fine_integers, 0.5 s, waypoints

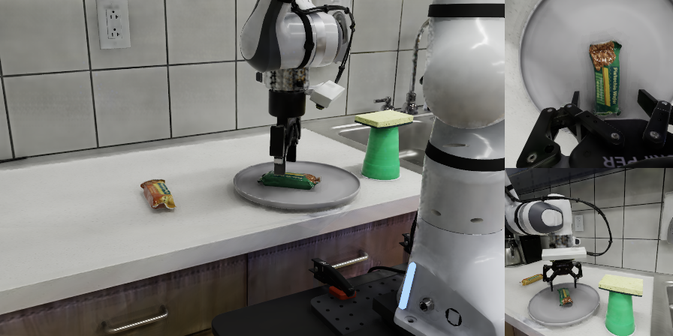R 451 7 43, -1 0 -100, -70 71 0, 87. Camera -455 546 402, 84 -43 -32, -45 -89 0
45110,713,4325,11884,-28999,29,8670

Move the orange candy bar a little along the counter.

47726,18744,6637,2738,-31236,18,8796
